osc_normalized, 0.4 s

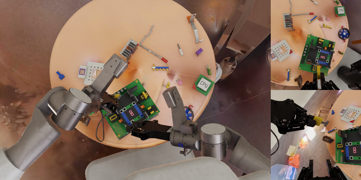R 245 -3 232, 46 74 -50, 30 -65 -70, 30. L 338 30 268, 14 -41 -90, -84 -53 11, 7. Camera 113 32 1304, 22 -7 -97, -30 -95 0

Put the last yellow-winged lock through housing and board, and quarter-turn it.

[-0.113, 0.012, -0.602, -0.063, -0.114, 0.071, 0.15, -0.103, 0.059, -0.419, 0.397, 0.094, -0.292, 1.00]
